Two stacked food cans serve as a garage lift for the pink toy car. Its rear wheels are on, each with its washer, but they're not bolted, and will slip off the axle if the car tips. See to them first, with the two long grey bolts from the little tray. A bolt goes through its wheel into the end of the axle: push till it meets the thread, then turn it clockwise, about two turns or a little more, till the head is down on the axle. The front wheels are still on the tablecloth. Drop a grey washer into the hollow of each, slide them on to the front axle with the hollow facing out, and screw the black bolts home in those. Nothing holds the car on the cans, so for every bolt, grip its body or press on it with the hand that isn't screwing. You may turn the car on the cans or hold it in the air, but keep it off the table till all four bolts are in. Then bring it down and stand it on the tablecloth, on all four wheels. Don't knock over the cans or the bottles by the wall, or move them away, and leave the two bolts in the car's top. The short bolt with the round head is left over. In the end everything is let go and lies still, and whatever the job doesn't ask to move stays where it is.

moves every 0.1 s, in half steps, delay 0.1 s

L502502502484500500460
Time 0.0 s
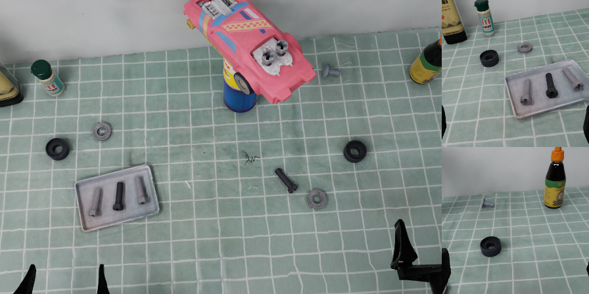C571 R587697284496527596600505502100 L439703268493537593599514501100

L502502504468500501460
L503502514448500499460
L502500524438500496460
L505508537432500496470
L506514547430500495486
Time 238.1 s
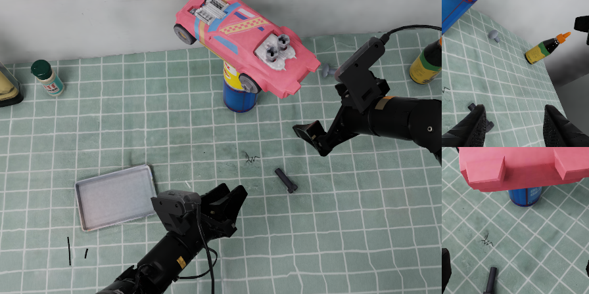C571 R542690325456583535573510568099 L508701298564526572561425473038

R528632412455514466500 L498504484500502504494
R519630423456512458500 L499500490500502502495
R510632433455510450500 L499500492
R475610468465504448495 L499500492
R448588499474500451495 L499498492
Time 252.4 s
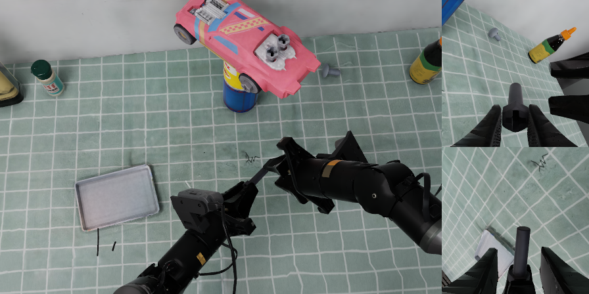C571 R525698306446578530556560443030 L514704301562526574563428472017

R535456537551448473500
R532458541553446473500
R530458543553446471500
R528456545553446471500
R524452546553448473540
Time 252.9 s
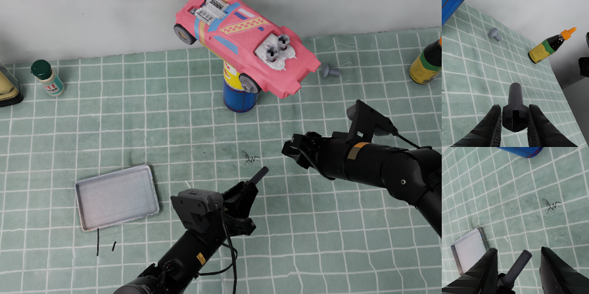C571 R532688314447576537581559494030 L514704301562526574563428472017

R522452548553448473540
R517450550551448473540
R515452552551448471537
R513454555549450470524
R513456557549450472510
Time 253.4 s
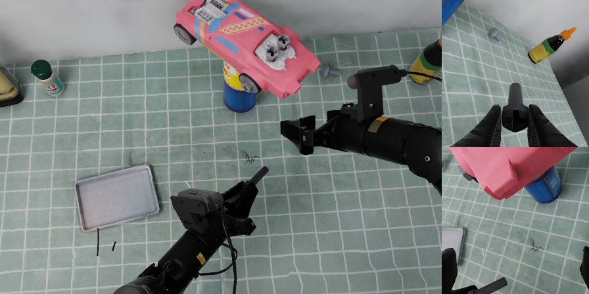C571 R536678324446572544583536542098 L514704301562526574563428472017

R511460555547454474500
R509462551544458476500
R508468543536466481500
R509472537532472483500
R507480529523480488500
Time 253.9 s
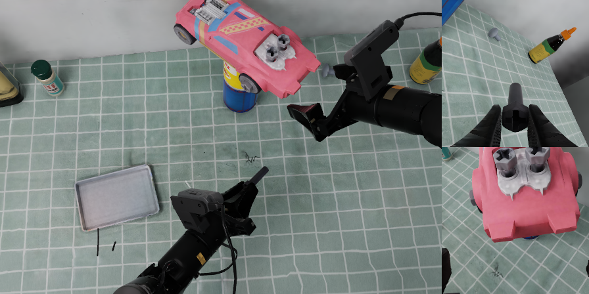C571 R537671332444567548571510569099 L514704301562526574563428472018

R506486523517486492500
R502494516508492497500
R501498512
R501500510
R501500508
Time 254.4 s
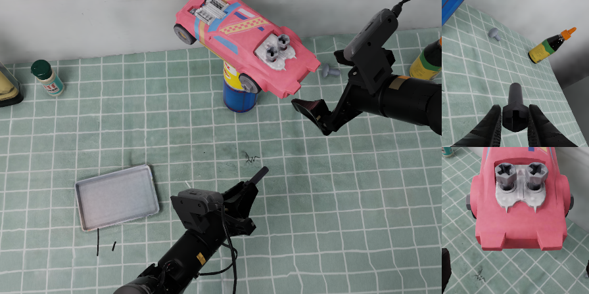C571 R538668334443565549565500576099 L514704301562526574563428472018

R501500508
R501500508
R501500508
R502500504
hold
hold
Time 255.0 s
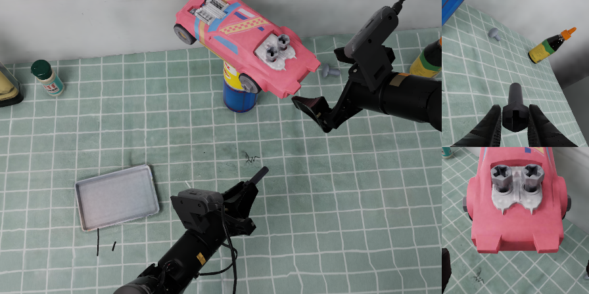C571 R538669336442565550566501576099 L514704301562526574563428472018

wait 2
R487512509
R474522516
R468528523
R468526525
R474518524
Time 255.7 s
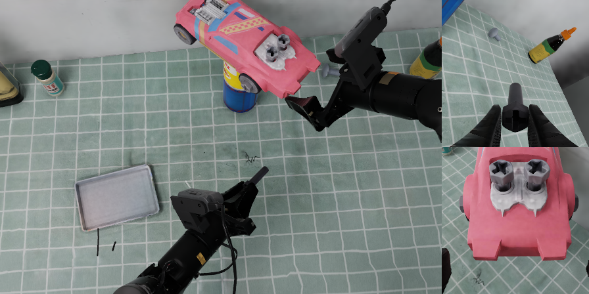C571 R535673338442566548565501576099 L514704301562526574563428472018

R484508519
R486504517
R487504515
R485506515
R485506513
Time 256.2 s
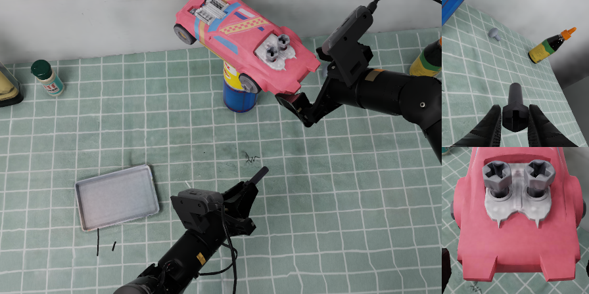C571 R532676340443566548565501576099 L514704301562526574563428472018

R489502511
R489502511
R489504513
R489502511
R493500507
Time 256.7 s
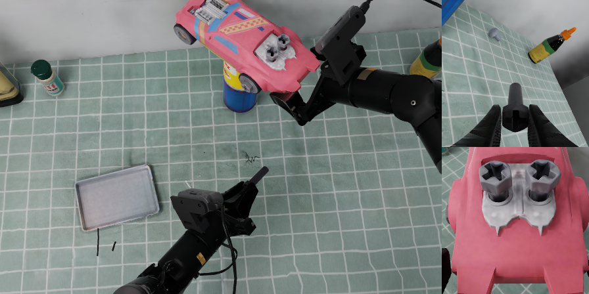C571 R531678342443566548565502576099 L514704301562526574563428472018

R495496506
R495494506
R495494506
R495494506
R498496504
R500498502502502500495
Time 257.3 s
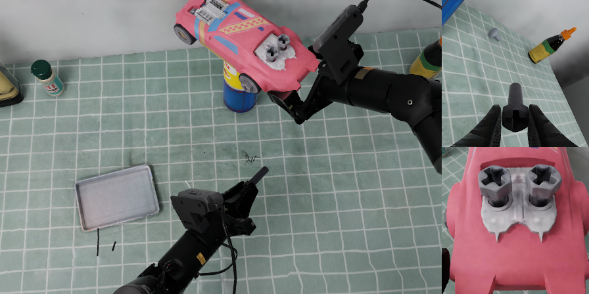C571 R530678342443565549566501576099 L514704301562526574563428472018

R500500500502502500495
R500500500500500500494
R500502498500500498494
R500502498498500498494
R500502498498500500494
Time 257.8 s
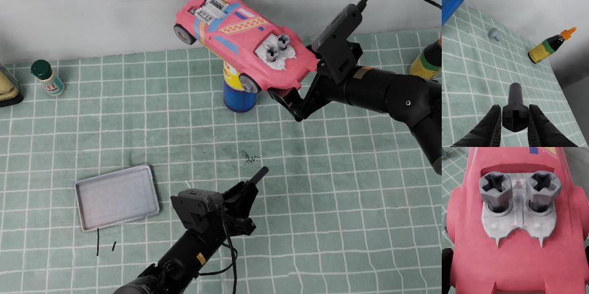C571 R529677343443565550566500575093 L514704301562526574563428472018

R502502498500500500495
R502502498500500498495
R500502498498500500507
hold
hold
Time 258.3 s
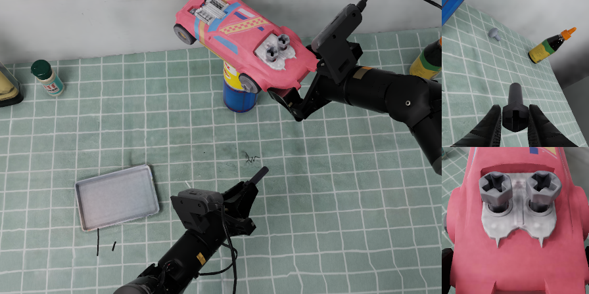C571 R529677343443565550566500575093 L514704301562526574563428472018

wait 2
R500502498500500500490 L484490525497498490490
L465478549496494480490
L438464581491492463490
L423454595488494453490
L410448602487498449490
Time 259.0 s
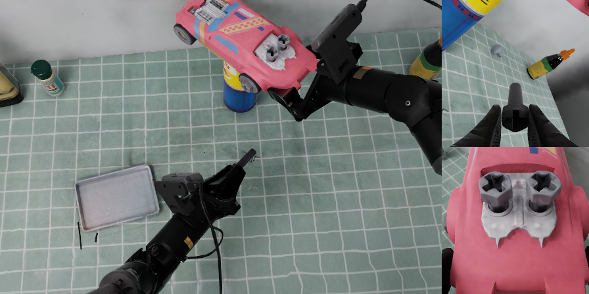C571 R529677343443565550566500575093 L507700311561521577556420477018

L406446600487500449490
L404444598488504453490
L407442596490506457490
L410446586491506467490
L417452575492506473490
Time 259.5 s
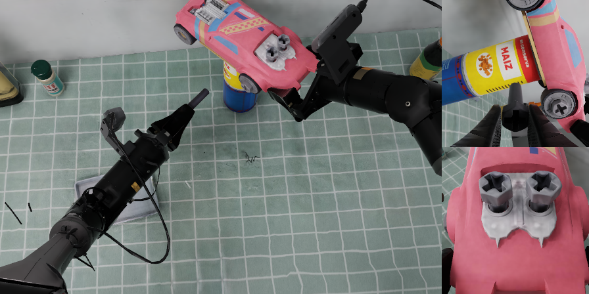C571 R529677343443565550566500575093 L486689333563506577527405485018

L434464562494506481490
L449474555493506485490
L480486542495504491490
L505494533497504494490
L510500519
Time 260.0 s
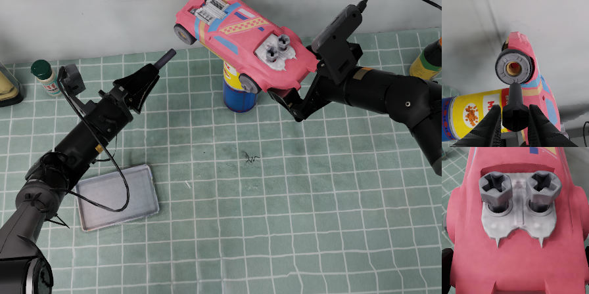C571 R529677343443565550566500575093 L474682346565500576515402487018

L509504509
L506506503
L504506500
L504506500
L504506500
L504506500
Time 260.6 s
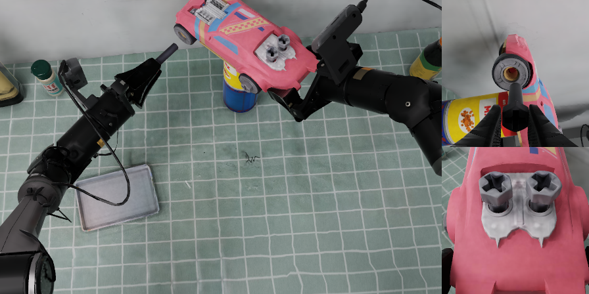C571 R529677343443565550566500575093 L475681348565500576514402488018

L502504500
hold
hold
hold
L501500506
L501500512
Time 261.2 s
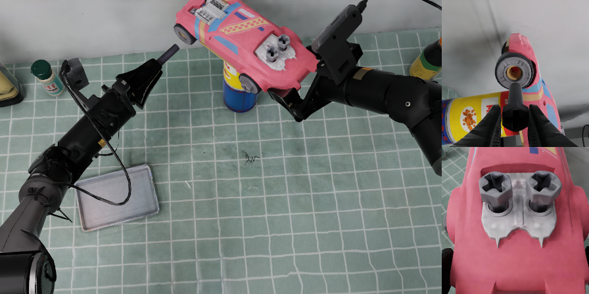C571 R529677343443565550566500575093 L476682348565500576514402488018

L502498516
L502498516
L504498516
L507500515
L507500513
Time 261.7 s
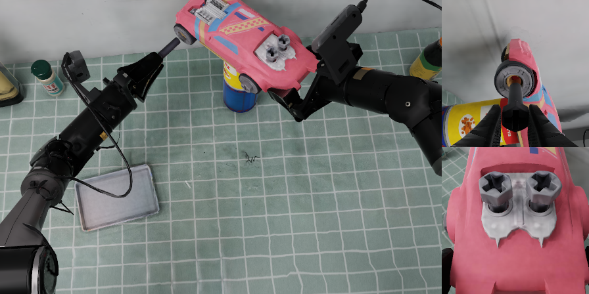C571 R529677343443565550566500575093 L476682351565500576514402488018

L507500511
L507500509
L507498507
L507498507
L505498507
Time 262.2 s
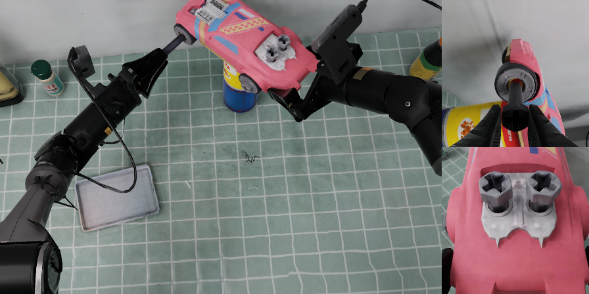C571 R529677343443565550566500575093 L478682353566501575515402488018

L505498509
L503498508
L503498510
L505498511
L505498507
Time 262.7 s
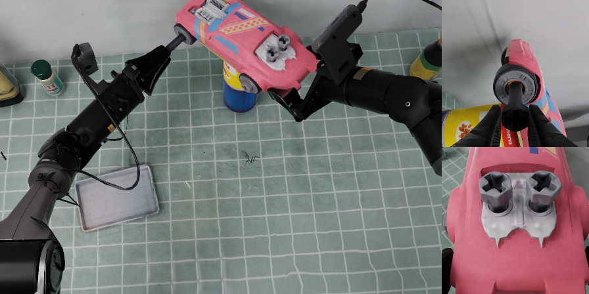C571 R529677343443565550566500575093 L479682354566501575515402488018

L502500504
hold
hold
L507500509500500500508
L515500515
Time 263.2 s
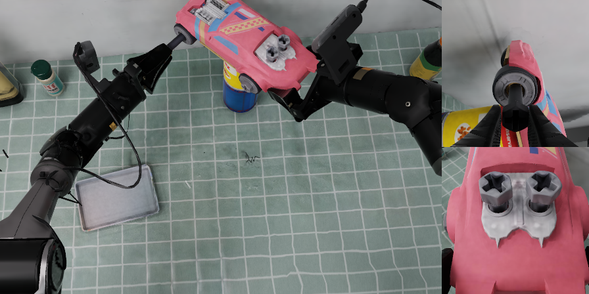C571 R529677343443565550566500575093 L480682355566501575515402488018

L513500513
L513500513
L513500513
L515500513
L513500513
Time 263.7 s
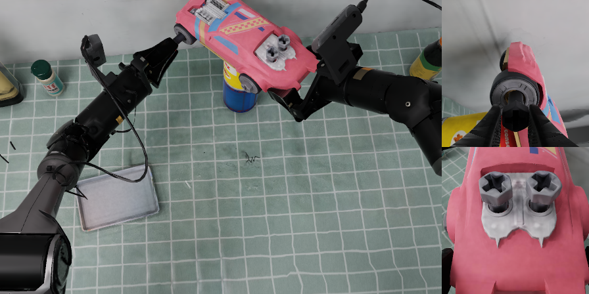C571 R529677343443565550566500575093 L482682358566501575515402488018

L513502513
L511502511
L509502509
L509500509
L506502505
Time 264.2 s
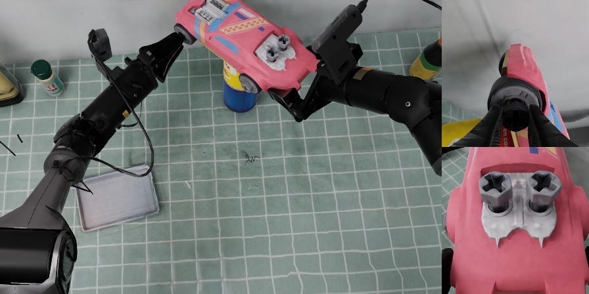C571 R529677343443565550566500575093 L485682361566501575515402488018

L504502502
hold
hold
L502502500531498535500
L502502500562498570500
L502502500585498596500
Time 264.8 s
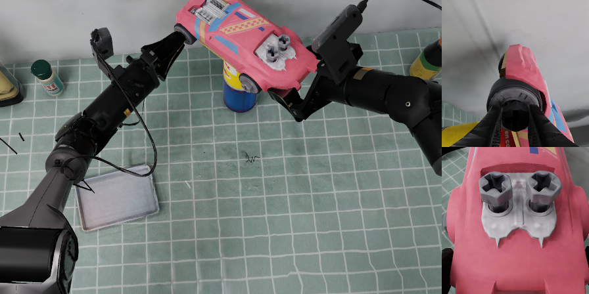C571 R530677343443565550566500575093 L485682361566501576524405481018

L502500500594498607500
L500502500596498609500
L500502500598498612500
L500500498598498612500
L500500498598498612500
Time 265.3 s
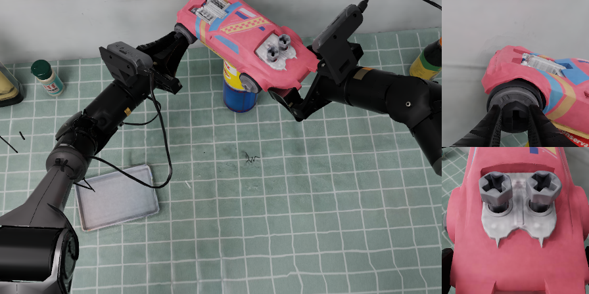C571 R530677343443565551566500575093 L485682361565501576573471438018

L498500498598498612500
L498500498598500612500
L500500498598500612500
L498500498598500612500
L500500496598498612500
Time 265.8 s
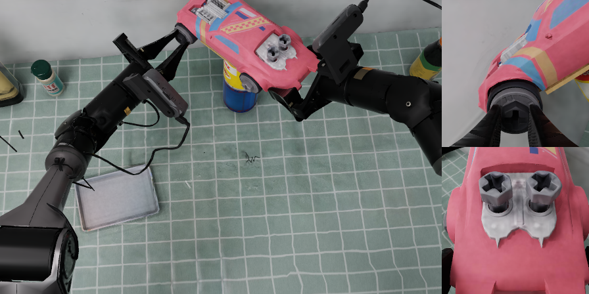C571 R530677343443565551566500575093 L485682361565500576556567452018

L498500496596498611500
L498502496596498611500
L500500496596498609500
L500500496596498611500
L500502496596498611500
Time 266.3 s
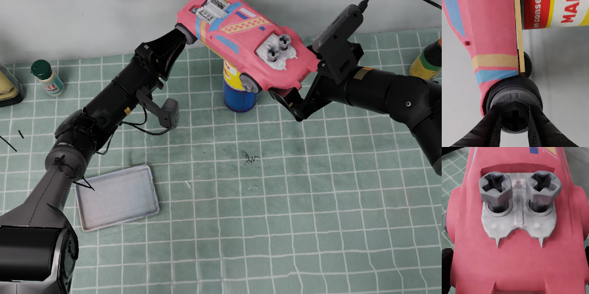C571 R530677343443565551566500575093 L485682361566499575487598513018

L500502496596496611500
L498500496596496611500
L498502496563498576500
L498502496532498539500
L498502496509498513524
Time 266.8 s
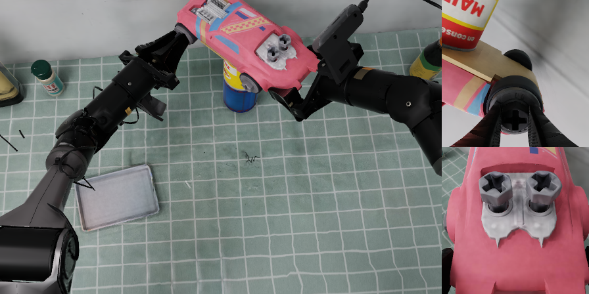C571 R530677343443565551566500575093 L485682361567499575433544560018

L498502496501500506524
L499502494500500502514
L496500496
L496498496
L498494496
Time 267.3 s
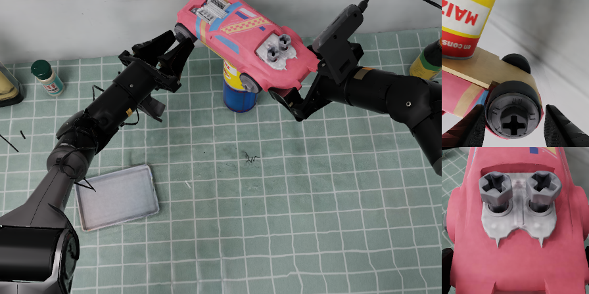C571 R530677343443565551566500575093 L486683361567501575433543560041

L498494498
L498494498
L498496500
hold
hold
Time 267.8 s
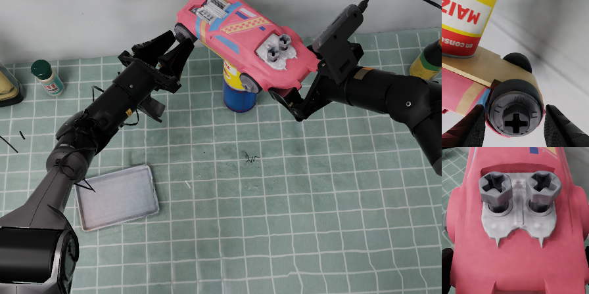C571 R530677343443565551566500575093 L486683361567500575433543560041

hold
L500498498469500465500
L500498500438502430500
L500498500415502402500
L500500500406504393500
L500498500404504391500
L500498500404504389500
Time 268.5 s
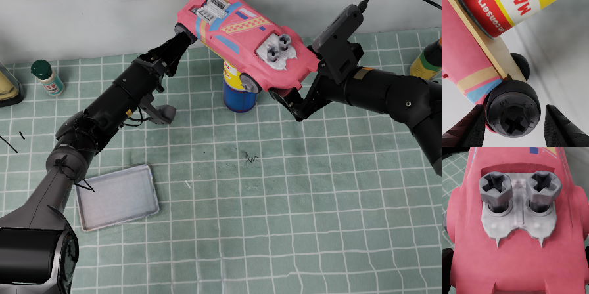C571 R530677343443565551566500575093 L486683360566501575474594522041

L500496502404502389500
L498496504404502387500
L498496504402502386500
L495496506402502386500
L495498506402502386500
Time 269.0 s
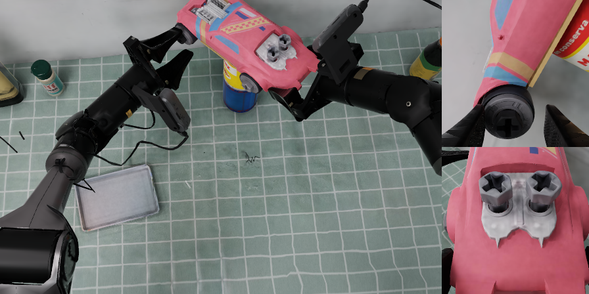C571 R530677343443565551566500575093 L487682360567501575545579459041

L493498507402500386500
L493498507402500386500
L493500507402500386500
L495502508402500386500
L495502508400500386500
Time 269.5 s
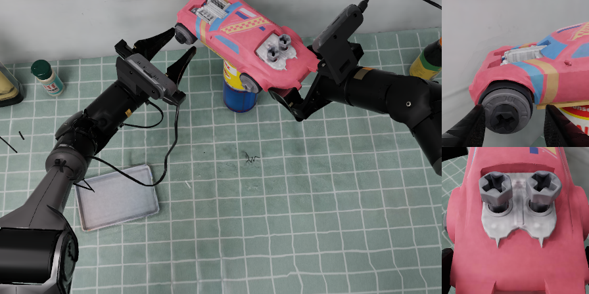C571 R530677343443565551566500575093 L486681360566501575575490434041

L495504506400502386500
L497508506400502386500
L497508506400500386500
L497508506400500388500
L495510506431500423500
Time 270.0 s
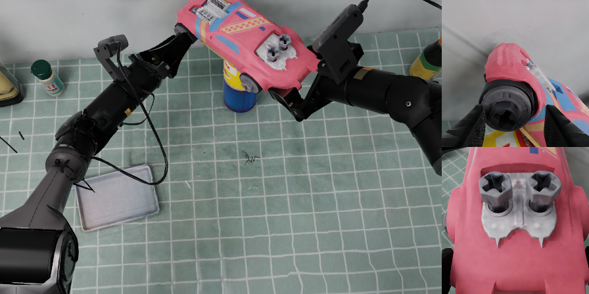C571 R530677343443565551566500575093 L486681360566500575539414466041

L495510506462500458500
L495510506487498487495
L495510506494498495495
L495510506496498500495
L495510506496498500495
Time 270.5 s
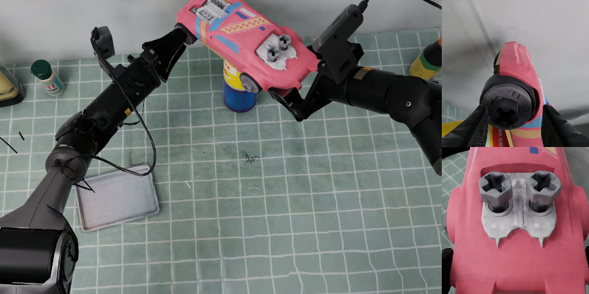C571 R530677343443565551566500575093 L486681360567500575515402487037

L497510506496498500495
L498510504498498500495
L500508504498498500495
L498504504500498500495
L498502502500500500495
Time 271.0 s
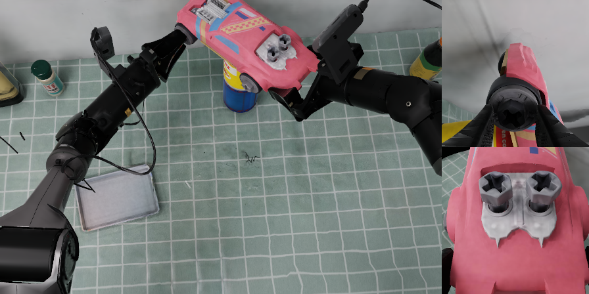C571 R530677343443565551566500575093 L485682361566501575515402488028

L500500500502500500495
L502498500502500500495
L502498500502500500495
L500498500502500500495
L500498500500500500495
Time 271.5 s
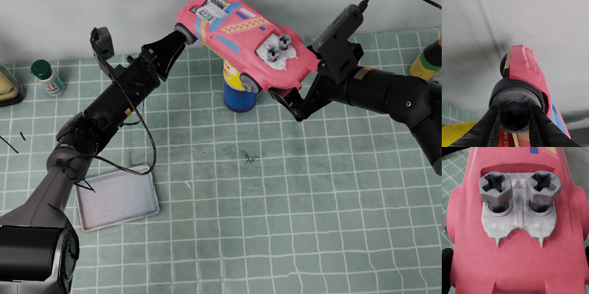C571 R530677343443565551566500575093 L485682361565501576515402488019

L500498498500500500495
L500498500500500500495
L502498500500500500508
hold
L502498500531500535500
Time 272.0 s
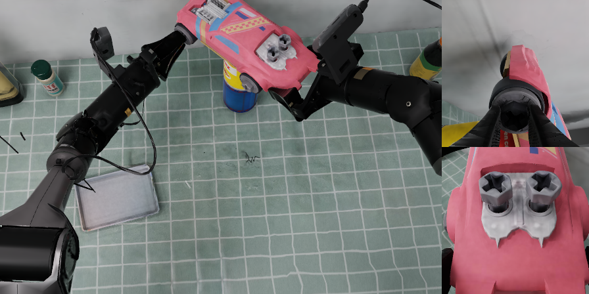C571 R530677343443565551566500575093 L485682361565501576515402488019

L502498500562500570500
L502498500585498598500
L502498500594498607500
L502498500598498610500
L502498500598500612500
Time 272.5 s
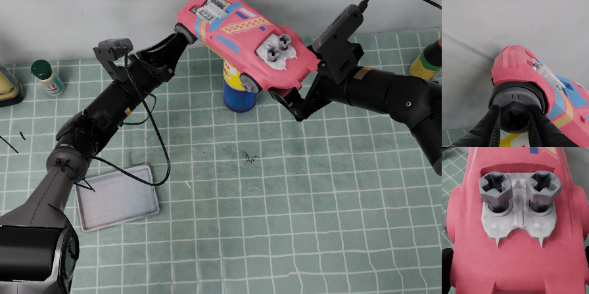C571 R530677343443565551566500575093 L485682361565501576559435451019

L504498498598500612500
L506498499598500612500
L504500498598500612500
L504500498596500611500
L504500498596500609500
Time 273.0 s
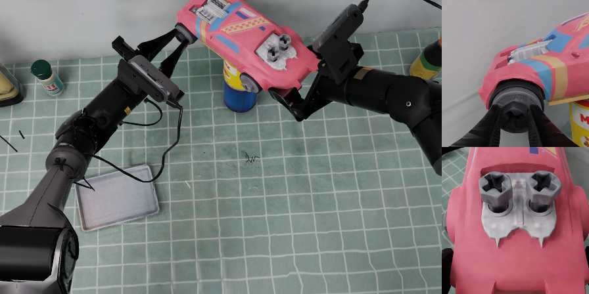C571 R530677343443565551566500575093 L485682362564500576572533439019

L504500498596500609500
L504500498596500611500
L504500496596500611500
L504500498596500611500
L502500498594500611500
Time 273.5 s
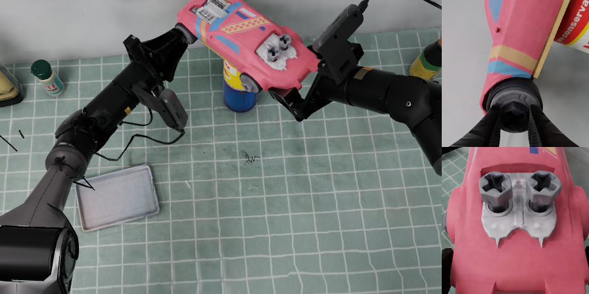C571 R530677343443565551566500575093 L485682361566499576509599493019

L502500498594498611500
L500500498594498611500
L500500498596498611500
L500500498596496611500
L500500498565498576500
